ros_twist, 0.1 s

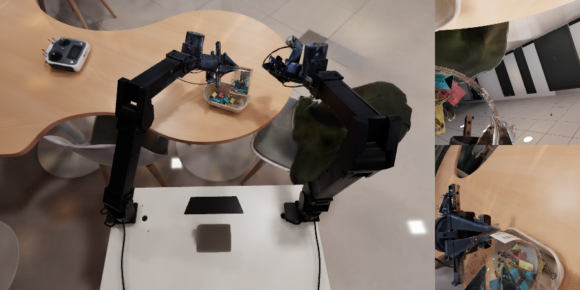R 441 -177 218, 65 64 -42, 15 -65 -75, 11. L 494 -83 162, 12 -92 -37, 93 -2 36, 4. Camera -179 -20 849, 46 2 -89, -1 -100 -2

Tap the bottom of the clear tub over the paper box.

right_twist: {linear: {x: -0.020, y: -0.067, z: 0.094}, angular: {x: 0.00, y: 0.00, z: 0.00}}
right_gripper: {position: 0.054}
left_twist: {linear: {x: -0.012, y: 0.035, z: -0.013}, angular: {x: 0.36, y: -0.27, z: -0.08}}
left_gripper: {position: 0.000}
